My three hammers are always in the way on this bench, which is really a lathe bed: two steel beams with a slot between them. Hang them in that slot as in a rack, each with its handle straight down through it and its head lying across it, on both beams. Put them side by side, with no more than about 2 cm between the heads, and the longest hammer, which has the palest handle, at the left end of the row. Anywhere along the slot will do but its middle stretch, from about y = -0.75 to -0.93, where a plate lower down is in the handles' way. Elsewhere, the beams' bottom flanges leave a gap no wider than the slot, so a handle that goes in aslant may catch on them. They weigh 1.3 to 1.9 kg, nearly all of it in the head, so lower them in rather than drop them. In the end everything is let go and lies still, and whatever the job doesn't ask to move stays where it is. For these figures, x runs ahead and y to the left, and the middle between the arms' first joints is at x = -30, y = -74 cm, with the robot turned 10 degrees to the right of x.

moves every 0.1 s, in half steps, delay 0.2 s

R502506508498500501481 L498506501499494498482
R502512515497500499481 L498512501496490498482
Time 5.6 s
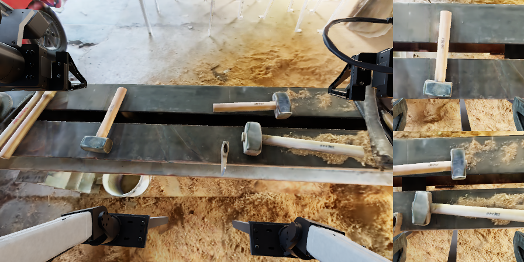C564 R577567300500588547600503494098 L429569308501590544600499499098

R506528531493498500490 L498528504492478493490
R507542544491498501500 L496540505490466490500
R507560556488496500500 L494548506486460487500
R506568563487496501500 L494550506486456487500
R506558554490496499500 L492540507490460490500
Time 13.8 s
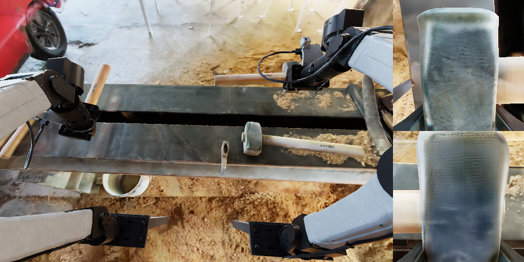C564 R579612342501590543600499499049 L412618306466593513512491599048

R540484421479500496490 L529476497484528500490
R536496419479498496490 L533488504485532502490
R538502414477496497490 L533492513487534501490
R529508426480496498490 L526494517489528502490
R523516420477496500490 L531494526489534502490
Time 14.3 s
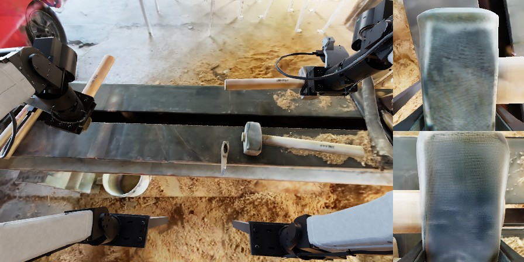C564 R587606329502594535600499497049 L415608306466593512524496597048

R516528415472494504490 L540498533486542504490
R513538402468494505490 L550500536481552504490
R510544393466494508490 L556500537481556504490
R506544381462496510490 L554500534481556504490
R503540376461494513490 L552500530481554504490
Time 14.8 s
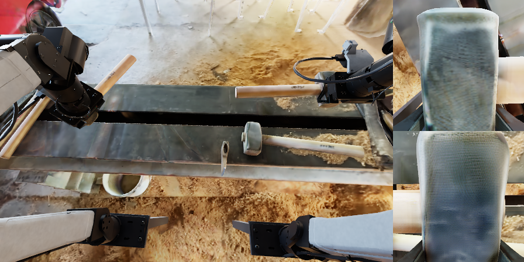C564 R594602318504595530600497496049 L421605310467593515546502589048

R493540396464494514490 L541506523483542503490
R494532430476492511490 L543506523483542503490
R498528460488494507490 L550506522483546503490
R494530473489494509490 L558502524481552504490
R487536477487494510490 L564500528481556504490
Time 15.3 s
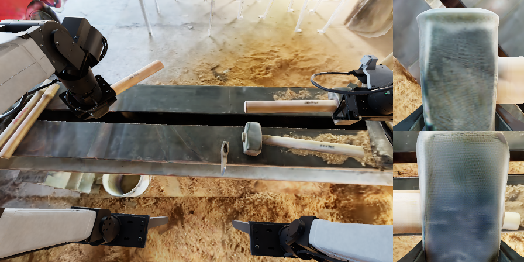C564 R599600305504597524600497495049 L429602314468593516569511571048

R485542478485494511490 L566502527481556504490
R483544478484496512490 L566504522481556504490
R483544478484496512490 L566506515480556505490
R483544478484496512490 L567506512480558505490
R484540477484496512490 L567506512480558505490
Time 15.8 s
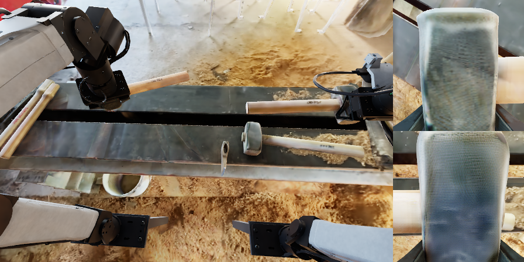C564 R599599305505597526600496497049 L440600318470594519588519543048

R488530484487498510490 L566506510480554505490
R491520489491500508490 L551510508483540503490
R495516491492500507490 L547512505485536502490
R496516493491500505490 L542514501485532502490
R496514493493500504490 L538514501487526501490
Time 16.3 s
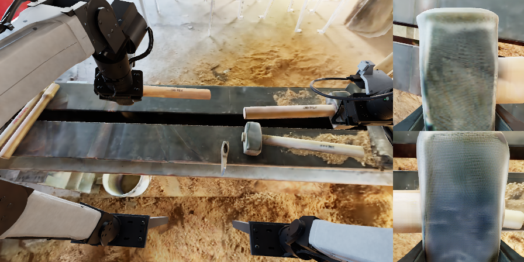C564 R598603303501597522600499498049 L450598320472594520596526512048

R497510495495500503490 L535512508492520498490
R498504497 L533510513497514495490
L529510518500510496490
L528508521501508495490
L530508524503508494490
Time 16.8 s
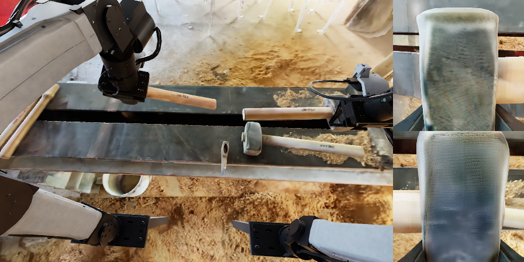C564 R597604302499598519600501498049 L453597320472594521596529499048

L532510523503508494490
L531512521502506492490
L530514520502506492490
L527514519502504492490
L526514517502504492490
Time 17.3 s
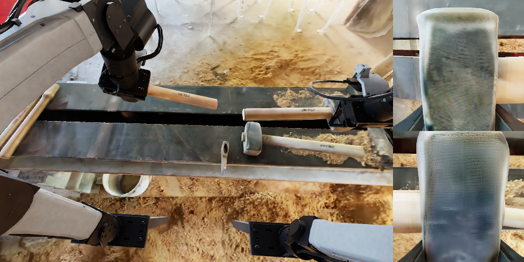C564 R597605302499598519600501498049 L453596321472593523595530497048

L526516517500502493490
L526516517500502493490
L524514514500502493490
L519508510502502492490
L514502504502500492490
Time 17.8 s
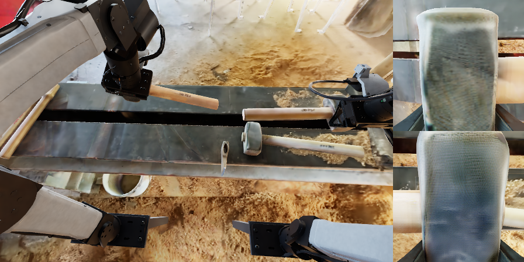C564 R597605302499598519600501498049 L454597322472593523595530496048

L509500499500500493490
L507500496
L504500495
L501500495
L500498496
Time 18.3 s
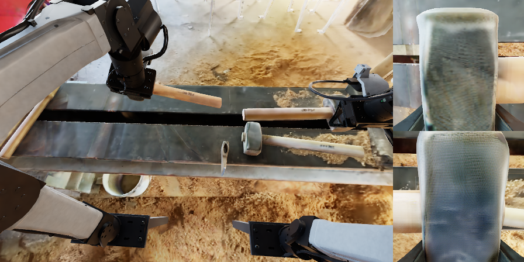C564 R597605302499598519600501498049 L456598324474593525596528495048

L498498497
L498498497
L498498497
L498498497
L498498497
L498498497
L498498497
L498498497
L496506498500500507490
L496514498500500516490
L492530498502500531490
L487544498502500547490
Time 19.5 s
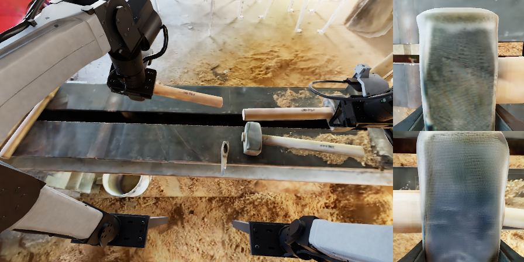C564 R597605302499598519600501498049 L457598324475594525596527495048

L481558499501498557490
L472564504503498565490
L467566507503496570490
L462560506503498574490
L461552504504498579490
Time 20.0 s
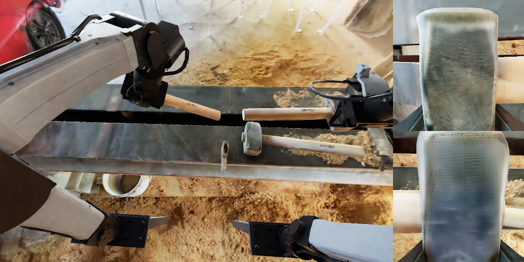C564 R597605302499598519600501498049 L460605322459587526589544493048

L458546499502502584490
L455542494500504588490
L453538490499506591490
L452536489498510593490
L451532487496512597490
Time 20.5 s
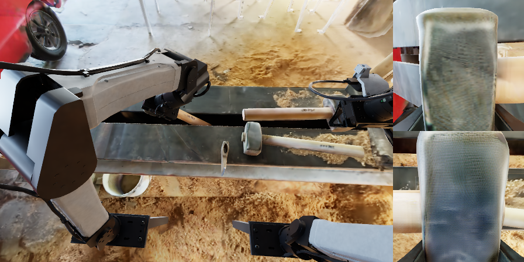C564 R597605302499598519600501498049 L462618323438573528575566494048

L451524487494514589490
L450514490493516580490
L452486493494516566490
L452466497495518559490
L461472500495514547490
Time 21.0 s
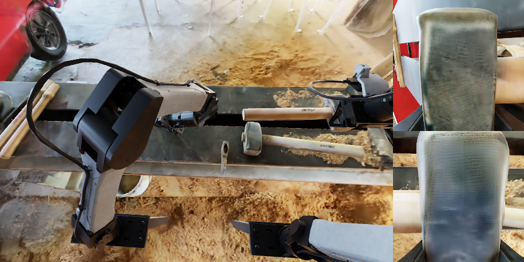C564 R597605302499598519600501498049 L462634322422556526557582495048

L466480501494514542490
L469486499494512538490
L469488499493510536490
L470492496492510535490
L471498494491508533490
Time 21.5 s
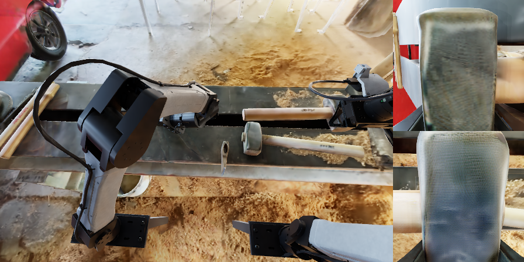C564 R597605302499598519600501498049 L463635323422556529558582500047

L472502491492508530490
L475506493493506527490
L475508493494506526490
L475508493494506526490
L475508493494506526490
L475508493494506526490
L475508493494506526490
L475506493494506526490
L475506493493504525490
L479508491494502517490
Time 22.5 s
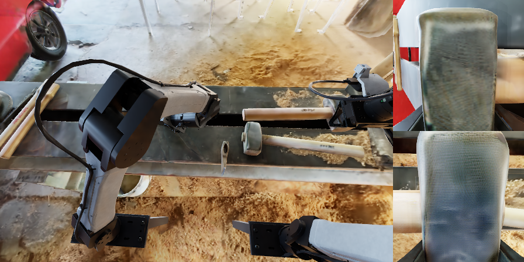C564 R597605302499598519600501498049 L464635324422555530558582500047

L478508490493498511490
L481508488491496505490
L483508487492496502490
L483508487492496502490
L484508488492496502490
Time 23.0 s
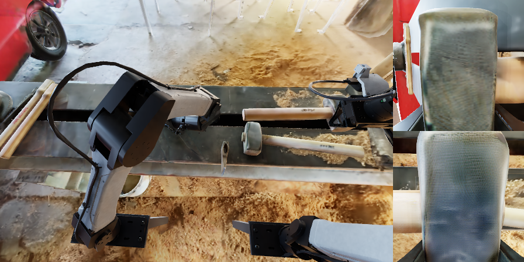C564 R597605302499598519600501498049 L463635325419547535550587498047

L488508486493494500490
L493508488493496500490
L497508488492496498490
L500508488492498498490
L500508488492498498490
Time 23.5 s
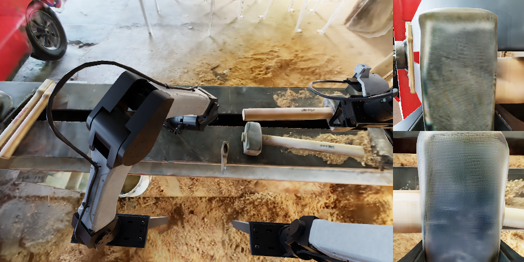C564 R597605302499598519600501498049 L461635325418546534548588499047

L500508488493498500490
L500508488493498500490
L500508488495498499490
L500508488495498499490
L498508489495498499490
L500508488495498499490
L500508488495498499490
L499506491495498499490
L498506489495498499490
L499506491495498499490
L499506491495498499490
L499506491
L499506491495498499490
L499506491495498499490
L495498491495498499523
L491492492495498499523
L493490492495498499521
L504506491492498493500
L516506491492498493500
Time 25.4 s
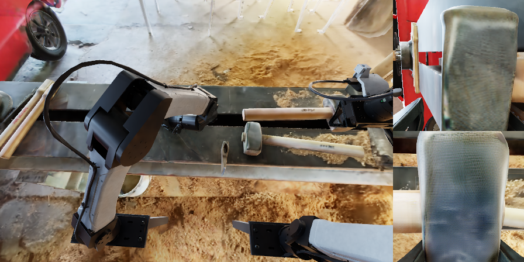C564 R597605302499598519600501498049 L460632325417543534546589500068

L526504492490500494500
L539504491490500494500
L553504492490502494500
L562502495493502492500
L572500497497504490500
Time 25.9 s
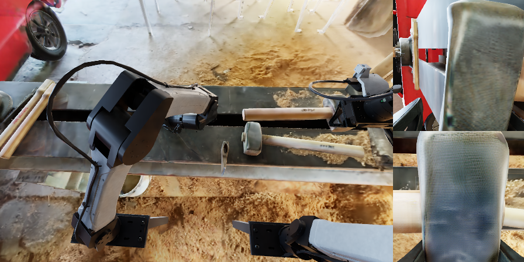C564 R597605302499598519600501498049 L460632324416544531546589500069

L572482500501506478500
L567464505504506467500
L557436511506506455500
L553406516508506442500
L548404523510510450500
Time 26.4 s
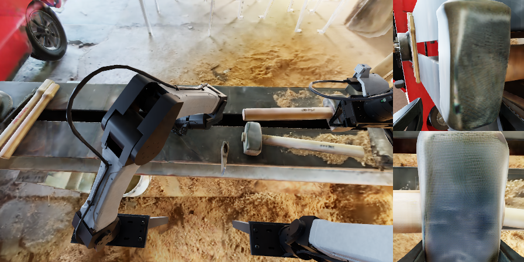C564 R597605302499598519600501498049 L465632321416548525548588495069

R487500498 L529408527509510451510
R475500496 L513428530503508452510
R447500492501502497490 L493448532496504449505
R420500486 L481454532495502447500
R426500480 L495464531500506456500
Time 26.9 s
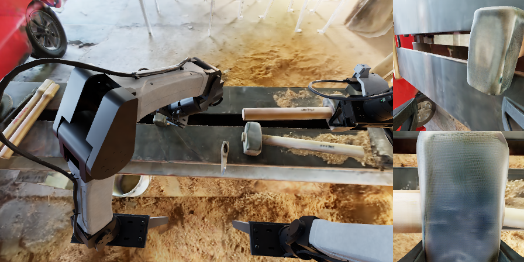C564 R596605303499598519600501498049 L466620320430569519570572497079

R426498471501506495490 L499470531501510458500
R432500470502510492490 L500474532505512456500
R443504473503512489490 L501470534506514458500
R435504475503510489490 L493460541512512454500
R434504478505512488490 L494456545516514452500
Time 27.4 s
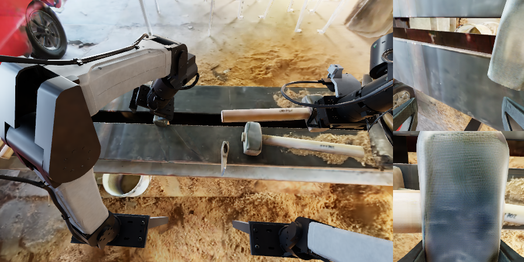C564 R580604301498598520600502501049 L457617319447585504585553498079

R448504482505514488490 L497458543519516457500
R445504481506514487490 L496452546523518457500
R446504483508516486490 L496448549529520454500
R456504484509516483490 L498448549531522457500
R451504487510516485490 L496442553534522459500
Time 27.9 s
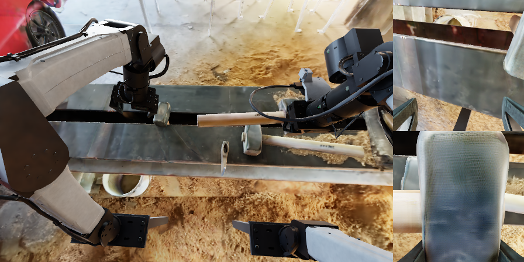C564 R563604299498598520600501502049 L450615318469595497595532503079

R452502489512518484490 L497438555540526461500
R462502490513518483490 L500442556541526467500
R458504492513518483490 L501442555541524474500
R455506494515518482490 L507444556540526481500
R467506498515518482490 L511450556539524487500
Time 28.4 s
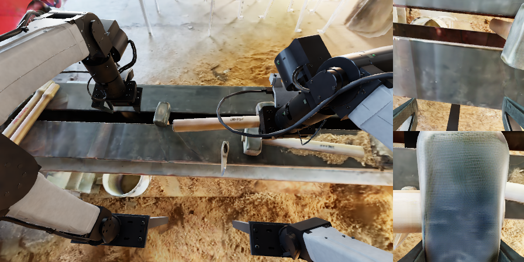C564 R547604295499598521600501502049 L444610318491600501599509506079

R462512506515518482490 L510454554537522492500
R460518514516518479490 L510456554536520495500
R466520522518518478490 L510456554536520498500
R456516528521516481490 L509458552535518501500
R449506536527516482490 L509458552535518501500
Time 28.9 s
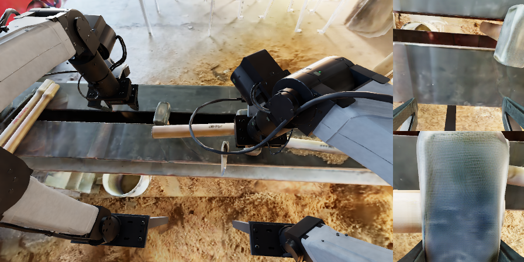C564 R532606290500598519600499501049 L444609319499600504600501504079

R456500544529516483490 L507456552535518501500
R450500545530514485490 L507460549532516503500
R448502546533514485490 L508472542524512502500
R459502542532514484490 L506484534517508502500
R457512541531512482490 L504490528512504500500
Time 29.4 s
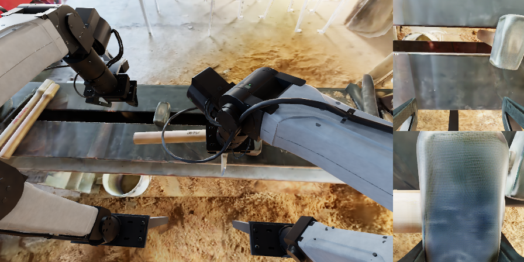C564 R519610289502598517600498501049 L444606320500599511600500499079

R458520543532512484490 L503492517507502500500
R468518544531512482490 L502494511
R469528546532512484490
R471534549533510485490
R476532551535510484490 L498504497
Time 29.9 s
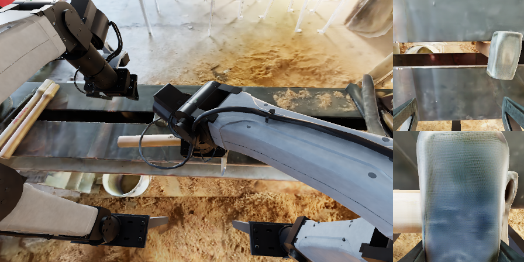C564 R503617288503598518600497499049 L445603325501598519600500496079

R480542549535508484490 L498506497
R482546549535508484490 L498506497
R493536548535508484490 L498506497
R506536547535508484490 L498506497
R519534545534508483490 L498504497
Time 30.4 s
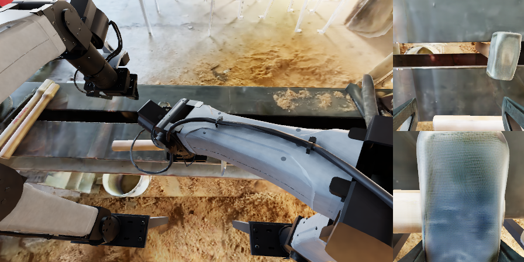C564 R494628289503598518600498498049 L445603325501598519600500496079

R529526543533508481490 L498504497
R537524536532506479490 L498504497
R544522532530506476490 L499504498
R539518524525506479490 L499504498
R533516520522504483490 L499504498
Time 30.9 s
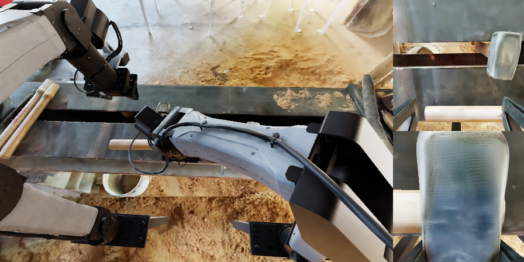C564 R489634291500598520600501497049 L445603325501598519600500496079

R526514517520504486490 L499504498
R528512516520504486490
R526512513515504487490
R526514508514504488490
R525516507512502489490
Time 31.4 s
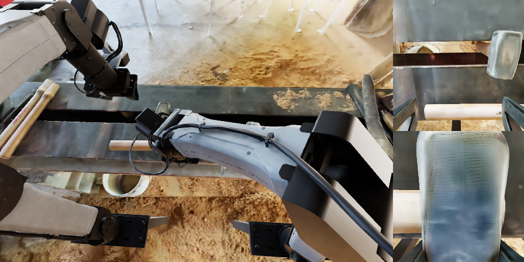C564 R489636290498598519600502497049 L445603325501598519600500496079

R522516506512502489490
R524514509514502488490
R528514512517502486490
R530512515519504485490
R531510517519504485490
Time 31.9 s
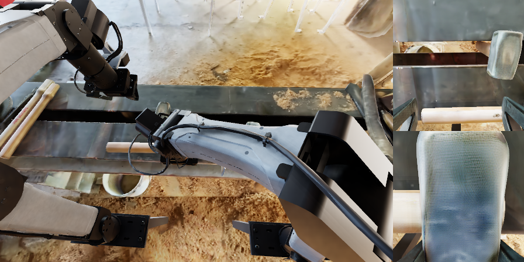C564 R487636288495599515600505497049 L445603325501598519600500496079

R533510518519504485490
R533510518519504485490
R533510518518504483490
R533510518518504483490
R533508518516504484490
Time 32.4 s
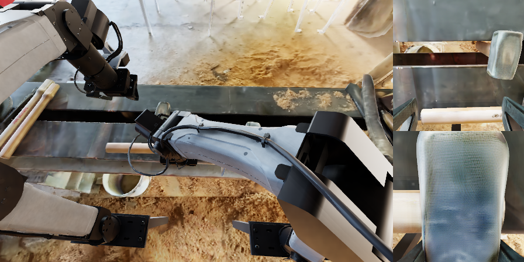C564 R487637288495599515600505497049 L445603325501598519600500496079

R532508519514504485490
R531510517512504484490
R530510515508502486490
R529508514508502486490
R526508513505502488490
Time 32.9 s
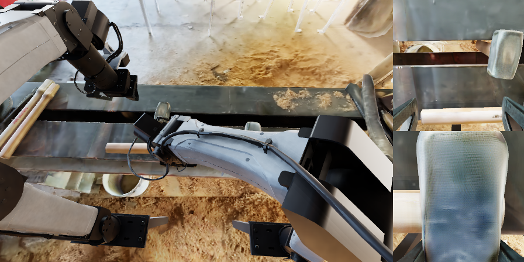C564 R487637288496598520600505498049 L445603325501598518600500496079

R524508509502502487490
R522508506501502490490
R515506503499500491490
R511506498497500495490
R506506494495500496490
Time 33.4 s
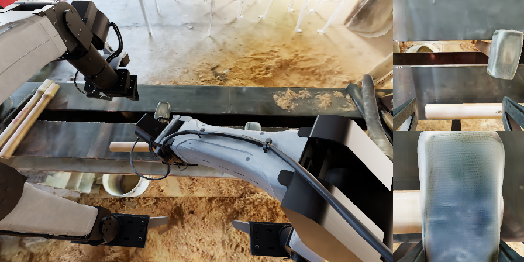C564 R489637291500597524600501497049 L445604325501598518600500496079

R505506493495500496490
R505506493495500496490
R503506494
R501504495
R501504495
R501504495
R501504495
